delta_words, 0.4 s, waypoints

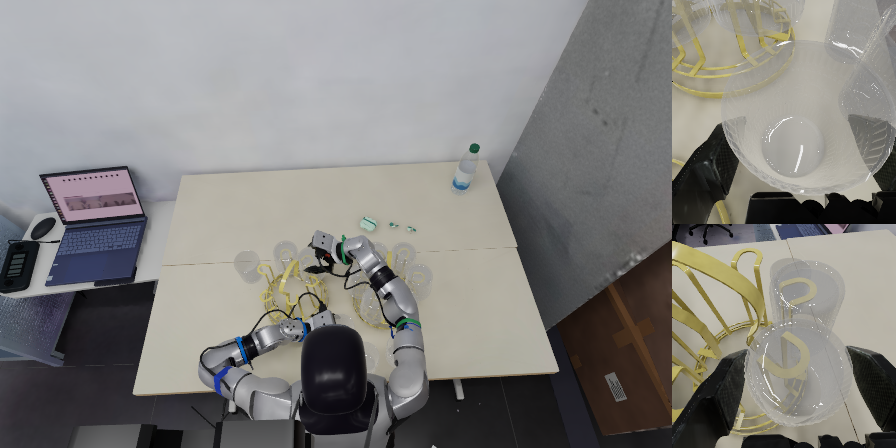R -104 962 520, -85 52 11, 11 -2 99, 70. L -17 1070 340, 82 55 17, 21 -1 -98, 76. Camera 1128, -2 83 55, 100 3 0

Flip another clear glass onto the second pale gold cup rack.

R down 2 tipaway 0 close 12 L up 15 near 1 tipaway 0 close 18
